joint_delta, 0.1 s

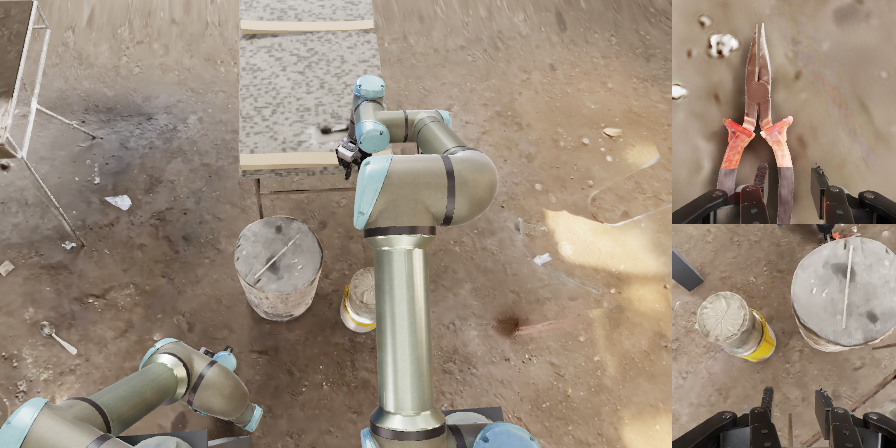R joints 88 -17 58 -114 -86 36, 722 -152 645, -29 9 -95, 60 79 -11, 37. L joints 60 66 29 -185 -75 92, 299 346 27, 13 23 -96, 86 -51 -1, 38. Camera 83 -8 1866, 38 -6 -92, -7 -100 4

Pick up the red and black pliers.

R500500500500500500501 L500513477510500500462
